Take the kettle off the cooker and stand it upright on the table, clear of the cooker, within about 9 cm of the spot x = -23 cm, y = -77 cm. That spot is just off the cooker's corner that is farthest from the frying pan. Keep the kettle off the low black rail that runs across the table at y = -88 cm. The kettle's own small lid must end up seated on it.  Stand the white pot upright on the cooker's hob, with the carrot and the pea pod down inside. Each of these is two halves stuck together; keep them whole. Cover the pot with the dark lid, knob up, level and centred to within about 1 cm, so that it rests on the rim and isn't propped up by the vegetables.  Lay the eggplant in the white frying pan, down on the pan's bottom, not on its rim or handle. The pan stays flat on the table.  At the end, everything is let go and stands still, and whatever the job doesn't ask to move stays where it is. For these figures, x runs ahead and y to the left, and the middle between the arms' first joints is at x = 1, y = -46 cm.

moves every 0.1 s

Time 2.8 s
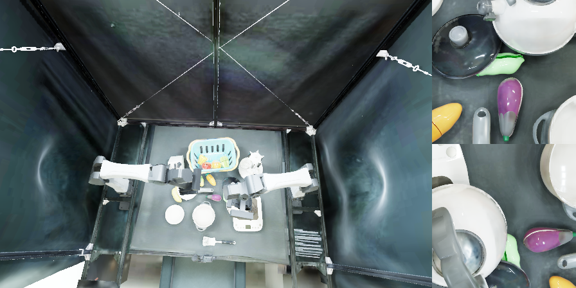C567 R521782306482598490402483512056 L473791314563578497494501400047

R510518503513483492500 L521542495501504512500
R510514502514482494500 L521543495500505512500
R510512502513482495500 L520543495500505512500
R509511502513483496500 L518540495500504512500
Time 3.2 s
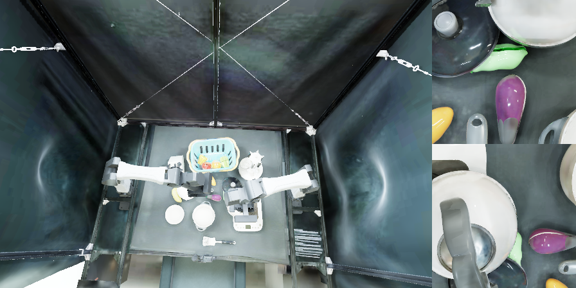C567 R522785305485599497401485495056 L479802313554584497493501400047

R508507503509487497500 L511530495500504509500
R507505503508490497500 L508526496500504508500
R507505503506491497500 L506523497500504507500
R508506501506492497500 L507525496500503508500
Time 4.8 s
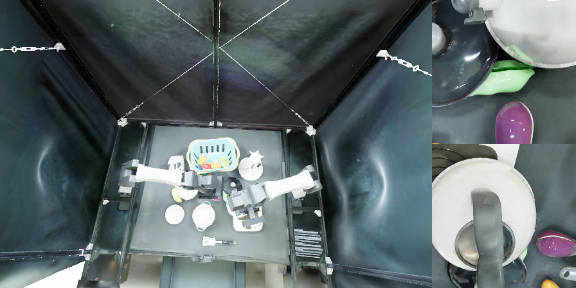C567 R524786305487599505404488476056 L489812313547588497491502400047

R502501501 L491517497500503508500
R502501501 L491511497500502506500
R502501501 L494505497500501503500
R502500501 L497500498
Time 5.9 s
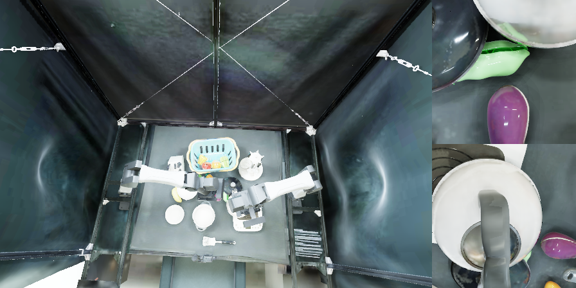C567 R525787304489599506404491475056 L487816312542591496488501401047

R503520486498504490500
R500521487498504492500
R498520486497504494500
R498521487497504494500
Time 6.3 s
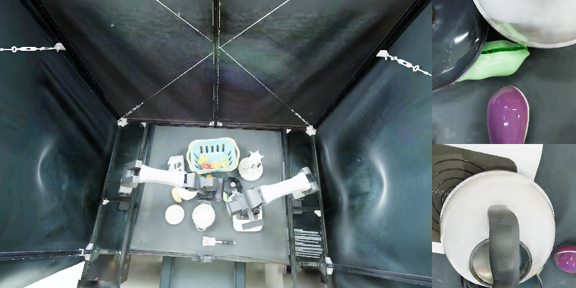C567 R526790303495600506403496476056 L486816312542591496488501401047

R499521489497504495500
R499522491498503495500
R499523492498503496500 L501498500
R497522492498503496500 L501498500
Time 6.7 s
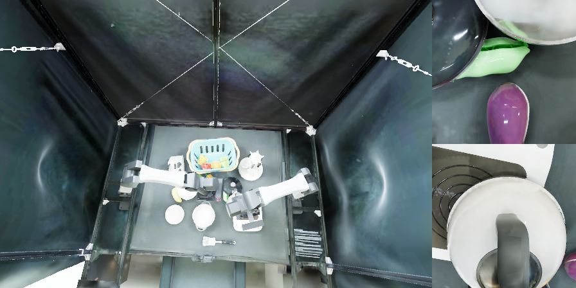C567 R528793302498600507403500477056 L486817312541591496488501401047

R496522492498503497500 L502497500
R495518492497503498500 L501498500
R495516492497503498500 L502498500
R494513491497502498500 L502497500
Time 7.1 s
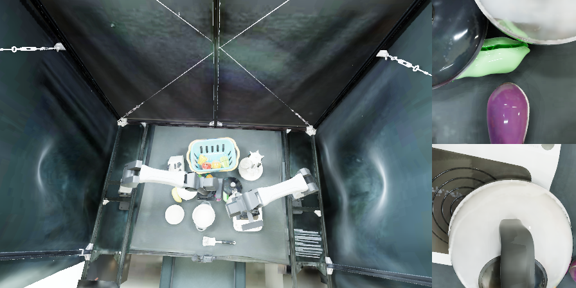C567 R528795302499600507403501477056 L486817312541591496488501401047

R494512492497502499500 L502498500
R495512492497502498500 L502498500
R495512492497503498500 L502498500
R496511493498502498500 L501498500
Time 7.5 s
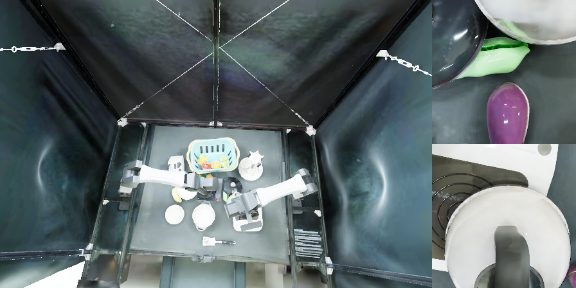C567 R527797301500600506402502478056 L486817312541591496488501401047

R497507495 L502498500
R498502497 L501498500
L501498500
L501498500
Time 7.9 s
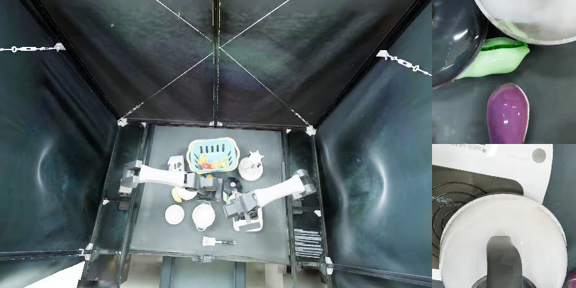C567 R526798300501600504402502479056 L486816312541591496488501401047

L501498500
hold
hold
hold
hold
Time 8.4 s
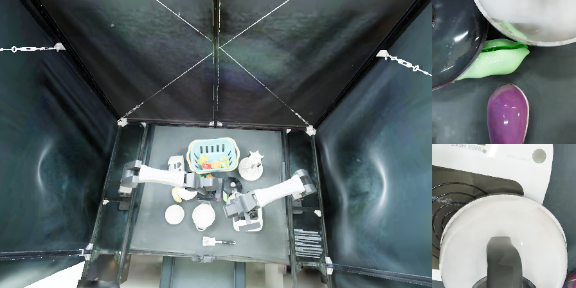C567 R526798300501600504402502479056 L486816312542591496488501401047

R500499501500500500460
R500499501500500500460
R501499501500500500460
R500499501500500500479
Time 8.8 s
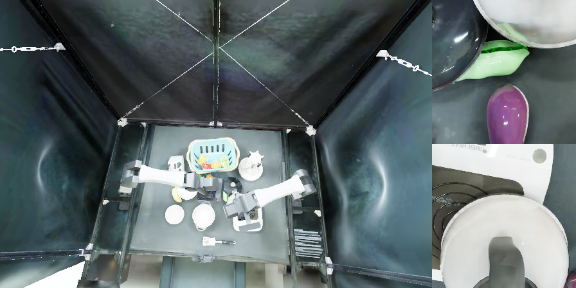C567 R526798300501600504402502479018 L486816312542591496488501401047

R500499500500500500482
R500499500500500500482
R500499501500500500482
R504492499500500501490
R507485498500501502490
R516481488
R525477478499500503490
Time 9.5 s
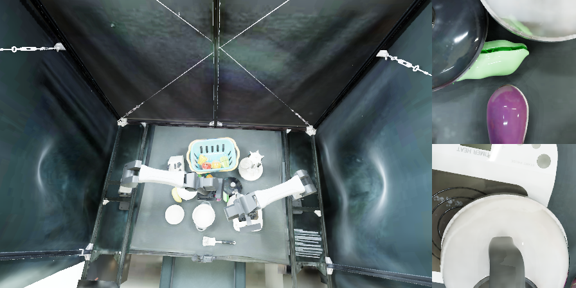C567 R528798298502600505402503479018 L486816312542591496488501401047

R526475476498500504490
R529476475497501505490
R531481475497503504490
R533486473498503503490
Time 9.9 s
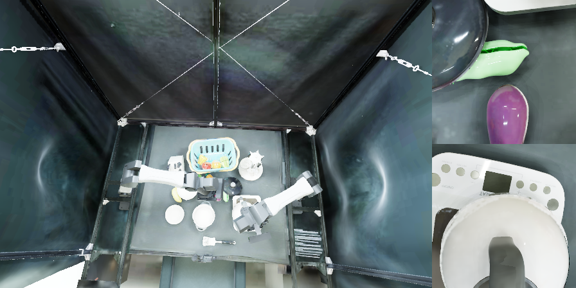C567 R535794287498600503403499475018 L486816312542591496488501401047

R536491472499502501490
R538494474
R539495477499503500490
R539494477499504500490
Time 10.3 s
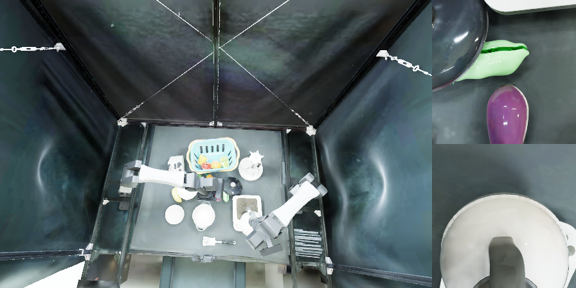C567 R545794275498600502404499473018 L486816312542591496488501401047

R538494477498504500490
R536493476498503500490
R536494476498503501490 L501503500500500504500
R535494475498503501490 L502506499500500508500
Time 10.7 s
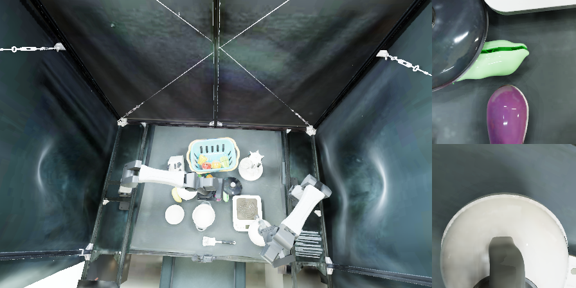C567 R555794265498600502404499471018 L487815312542591496488501401047

R534494474498503501490 L502507499500500511500
R530496472498503501490 L508514498500500514500
R527499469498502501490 L508523498501500517500
R521501472498502500490 L504527497501500517500
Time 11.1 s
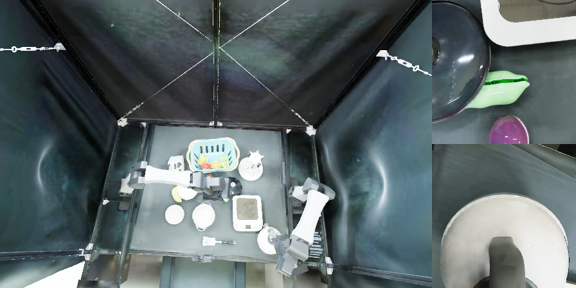C567 R566794256498600502405499469018 L494814311540591496489501401047

R513510480 L507531497501500515500
R505516487499503500490 L508531497501500513500
R500516490 L510530498500499510500
R500521495501502500490 L505533498500499509500
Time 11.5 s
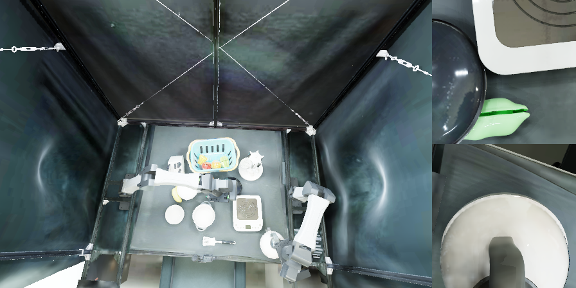C567 R568798252499600502405500470018 L500818310537593496489500401047

R500522497 L499534499500500508500
R500520498 L499533500501500507500
R499514498 L500529500501500506500
R499511498500500500490 L500530499501500505500
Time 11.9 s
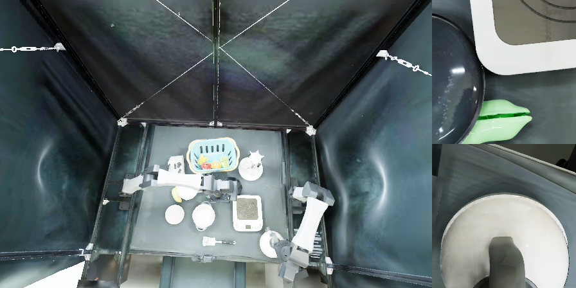C567 R568803252500600504404501471018 L500821310534594496489500401047

R500509499 L500531499500500505500
R500510500 L500533499500500505500
R501511502 L498536500500500507500
R501511502501500500490 L496538501500500507500
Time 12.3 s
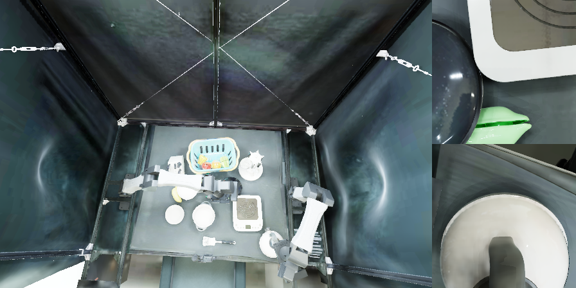C567 R568805253500600504404501471018 L501822309535593496489500401047

R501510501 L495538501501500508500
R500507500 L495534501501500507500
R500505500 L497530501501500506500
R500504500 L497527500500500506500
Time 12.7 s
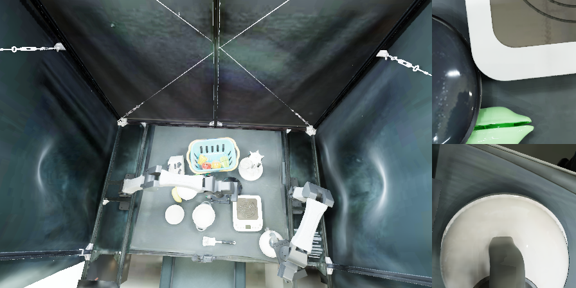C567 R568806253500600504404501471018 L501825309534594496489500401047

R500504500 L496527500500500506500
R501504501 L496527500500500506500
R501503501 L496527501501500506500
L495524501501500506500
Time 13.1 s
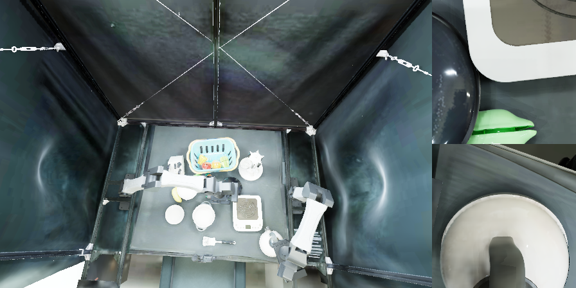C567 R569807253500600505404502471018 L501829309532595496489500401047

L496516501500500504500
L498505500
L500498500
L501497500
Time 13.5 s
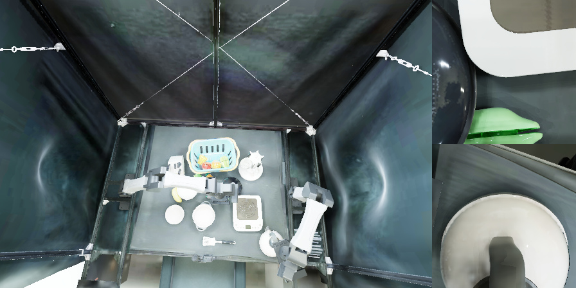C567 R569807253500600505404502471018 L500832310529596497489500401047

L501497500
L501497501
L501497501
L501497501
L501497500
L500497500
L501497500
L500497500
R499498500500500500528 L500497501500500499460
R499496501500500500528 L501497500500500499460
R500482505502500499527 L500497500500500499467
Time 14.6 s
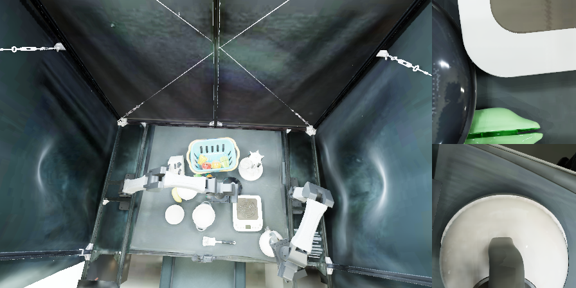C567 R569807253500600505404501471044 L500832310529596497489500401028

R501467510503500498506 L501497500500500499473
R501464511504500498500 L500497500500500499473
R492459520501501501500 L494488498500503501473
R485459530500502502500 L489479495500505502490
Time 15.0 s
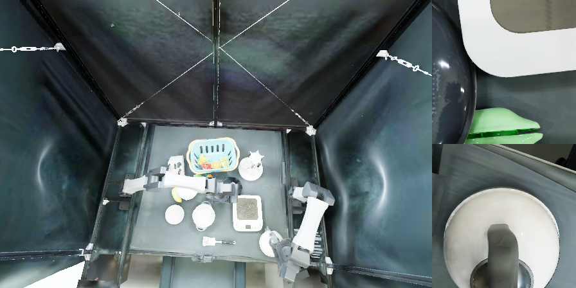C567 R568801254500600504404501471046 L499832310529596497489500401028

R478469541499502504500 L485469497500510501490
R474478544498501505500 L481459499499515501490
R475490545498500506500 L481453500499518500490
R476501545501498505500 L479459502499519499490
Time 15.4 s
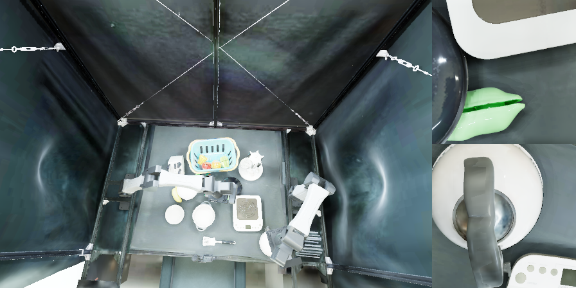C567 R562796267498600502403498477046 L497823309530595494479500402028

R475505542502498505500 L478469504499519498490
R474504541501498506500 L476477505500519498490
R479499529501497506500 L481485505500515499490
R478498530501497506500 L482489507500515498490
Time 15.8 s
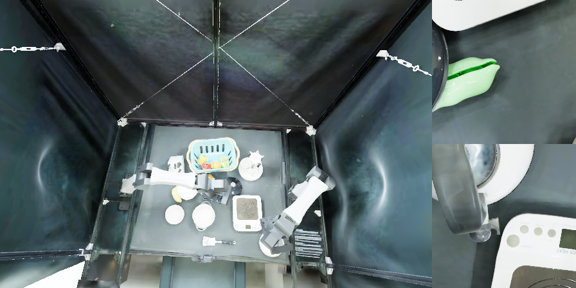C567 R557799279496600503402497480046 L491817310530595489464501407028

R475499532501497506500 L479492508499515498490
R474502539502498505500 L473492509499517498490
R478500532502498505500 L483490507499514497490
R478499530502497505500 L485489506499514495490
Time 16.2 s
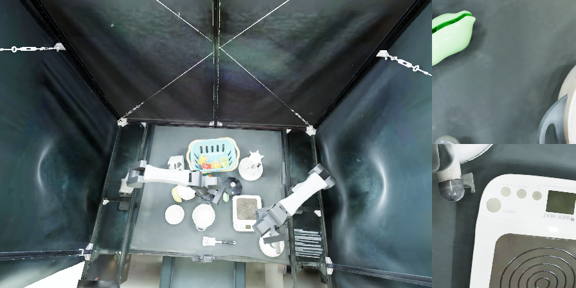C567 R551802289494600503402495483046 L482817313527595486453500412028

R476500532502497505500 L483492506499515495490
R473501539502498505500 L473495507500517497490
R478499532502498504500 L481494506500514497490
R477499530502496505500 L484495506500514497490
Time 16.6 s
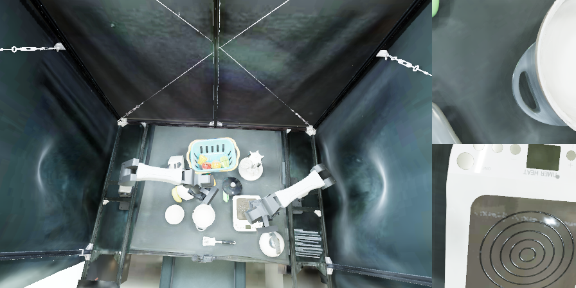C567 R545804299492600504401493485046 L473817315525595483443501418028

R474499531502496505500 L483497506499514496490
R471501537503498505500 L475500508499515497490
R477499530503498504500 L481498507499512498490
R477501528503497503500 L490502505499510497490
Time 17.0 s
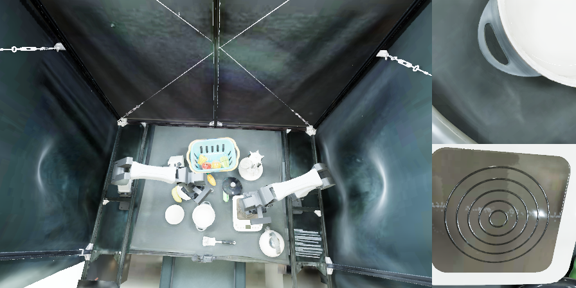C567 R539805308487599504402488487046 L466818317523595481434500424028

R475504531503497502500 L495508503500509497490
R472507538503499501500 L491515503500508499490
R477505530503498500500 L494510502499506499490
R476504528503498501500 L501508502499504497490
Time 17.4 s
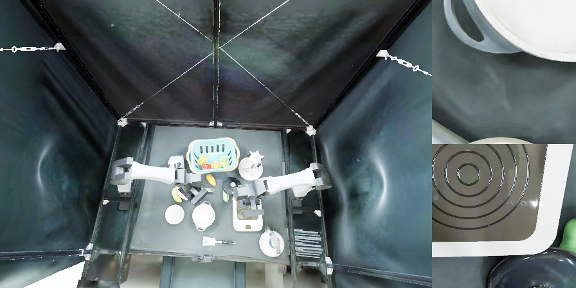C567 R533808318487599506401488490046 L462824317520596480430499428028

R474501528502498502500 L506508501499502496490
R472501532502499502500 L506510501499502496490
R475497526502499502500 L505507501499501497490
R475494520501498503500 L504506501
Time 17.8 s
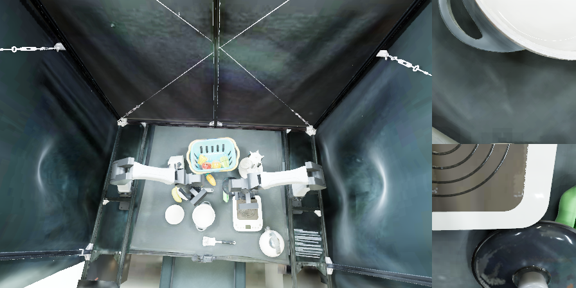C567 R529811326488599507401489492046 L462827317521596480430501428028

R476493517501498504500 L504505501499501499490
R477494517501498503500 L502505500
R480494518 L502505501
R482494515 L501506501
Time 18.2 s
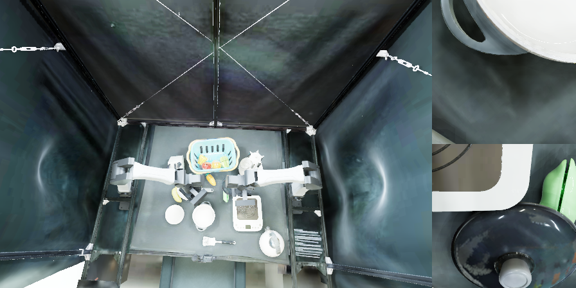C567 R525811330487599508401487492046 L462827317523595480430501428028

R483493512501498502500 L500507500
R484493512 L499507500
R484494512 L499507500
R485494512501499502500 L500507501
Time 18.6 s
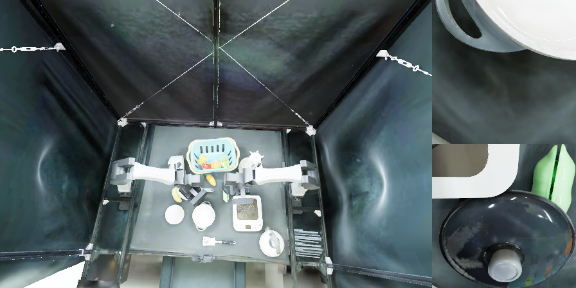C567 R523812333486599509401487492046 L462829317522595480430501428028

R486494511 L500506500499501502490
R488493508 L501504500
R489492507 L501504500
R490492506 L501504500
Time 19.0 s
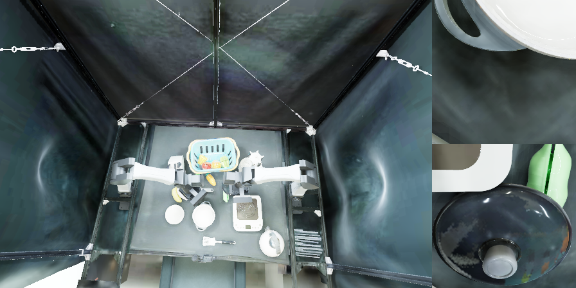C567 R522812334486599509401487492046 L462829317522595480430501429028

R491493506 L501504501
R491493506 L501504500
R491493506 L501503500
R493494505
R497497502 L502498500
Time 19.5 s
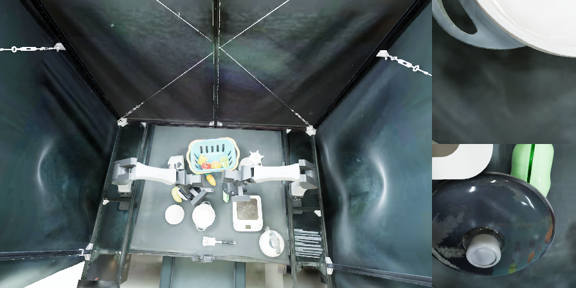C567 R519810335483598509402484492046 L462830317521596479430500429028

L502497500
R503501500
R503501500
R503500499 L497501500
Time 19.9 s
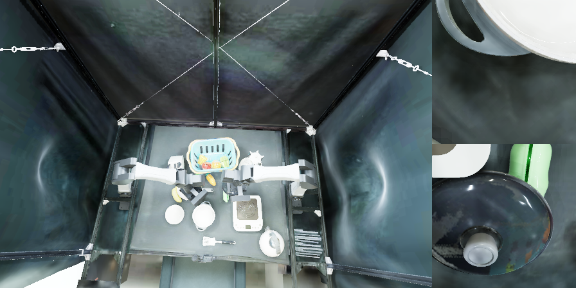C567 R518810335483598509402484491046 L463830317522595479429500429028

R503500500 L497501500
R503501500 L498501500
R502501500 L498501500
hold
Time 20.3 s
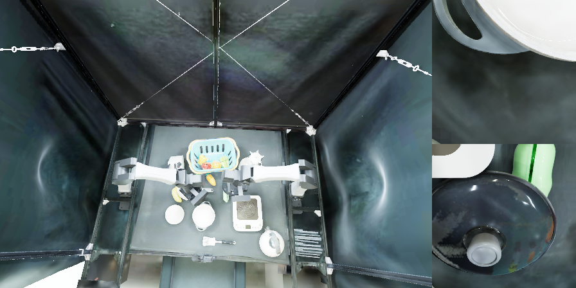C567 R519810335484598509402485491046 L462830317521595479429500429028

hold
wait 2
R500509489500501501500 L499498501500500500519
R499519479500501503500 L498496501500500500519
R501530476 L493485504500500500519
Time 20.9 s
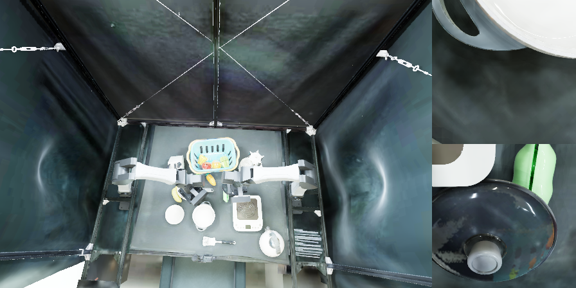C567 R519812333485598509402485490046 L461830318520596479429499429046

R503536475499501502500 L489476506500500501500
R500529483500502503500 L489471506
R496521491500503504500 L489467505
R495517495500503504500 L490467503500501495500
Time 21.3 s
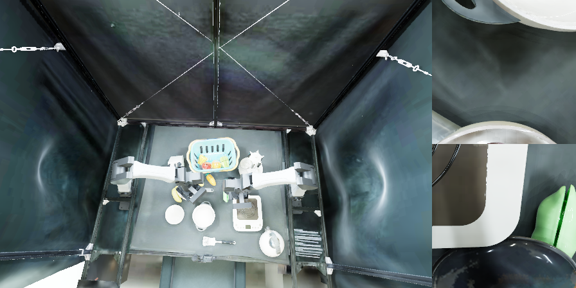C567 R521820328486599508401486490046 L458826320516596479430496429047

R496514497501502503500 L490470502500501495500
R498513497 L492474501500501495500
R500513497 L492478501500501496500
R501512496501501501500 L493481501500501497500
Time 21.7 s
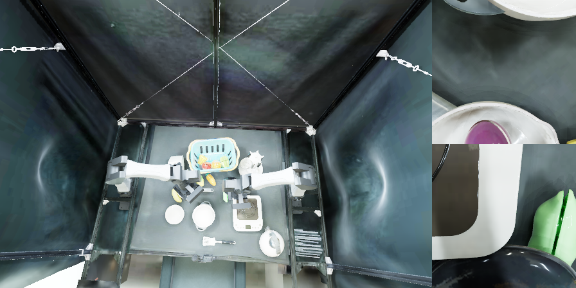C567 R520823328485599508401485491046 L456821320517596479429497429047

R501512496 L494481501500500496500
R501511497 L495480501500500496500
R501512497 L495479501500500495500
R502510497 L497481501500500495500
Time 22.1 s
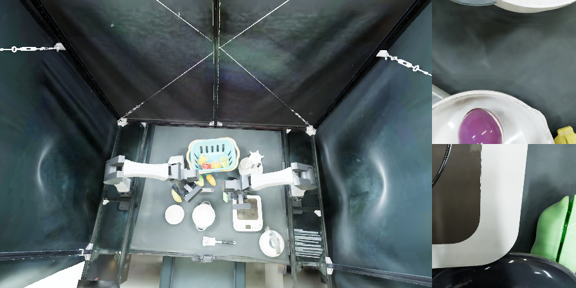C567 R520824328485599508401486491046 L454819320517596479430497429047

R501509497 L499484501500500495500
R501507497 L501487501500500495500
R501507497 L501488500500500495500
R502507497 L501488500500500495500
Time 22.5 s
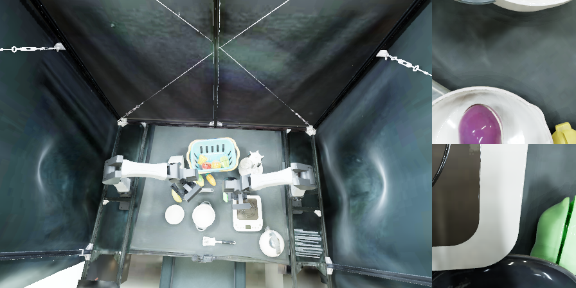C567 R520825328485599508402485491046 L453817321518596479430498429047

R502507497 L501489500500500496500
R502505498 L501494500
R500502500
R498500501
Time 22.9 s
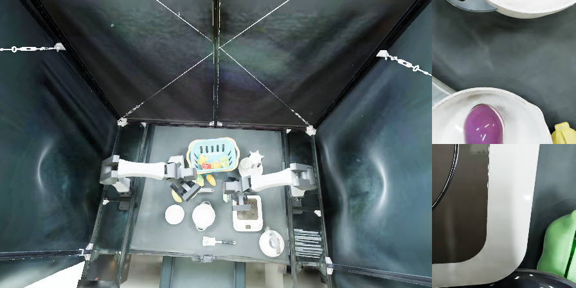C567 R521826327484598508401485491046 L454815321521595479430500429047

hold
hold
hold
hold
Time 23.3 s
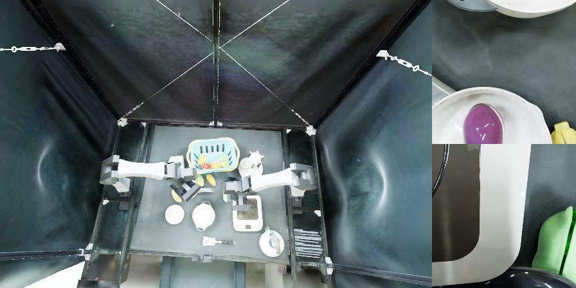C567 R520826327484598509402484492046 L454815321521595479430500429047

hold
hold
R501500500500500499460
R501500500500500499460
R501500500500500499467
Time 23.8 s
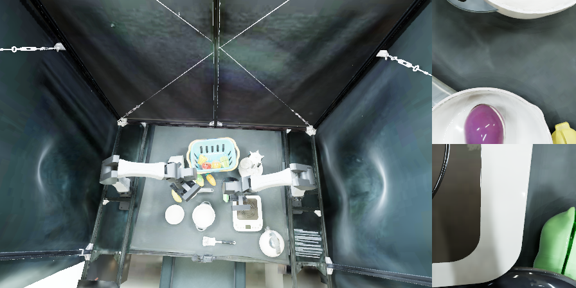C567 R520826327484598509402485492023 L454815321521595479430500429047

R501500500499500499477
R501500500499500499477
R501500500499500499477
R507487501500500497490 L509496501498505498500
R512474502501501496490 L519491502495511496500
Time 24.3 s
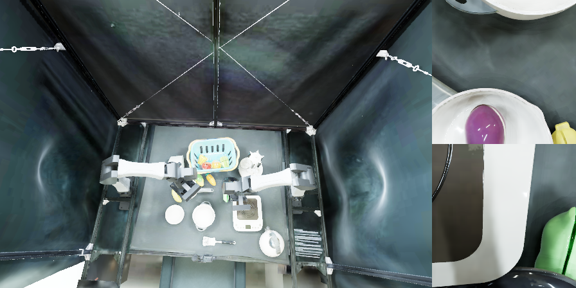C567 R522826327486599509401487492023 L455813321522595478428500430047

R522467494502501495490 L529487504494513494500
R527462487503501497490 L532488504494514493500
R532462481504500499490 L529491502494514494500
R537464483504500500490 L528493502494514494500
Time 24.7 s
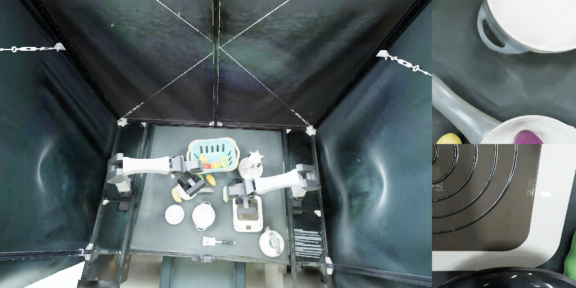C567 R529819322491599511401492489023 L467808323528591470421504439047

R542470491504501499490 L528494503493514495500
R547476496505502497490 L528495504493514495500
R552481503505502496490 L529495504493513495500
R553483506505501496490 L529496504493512495500
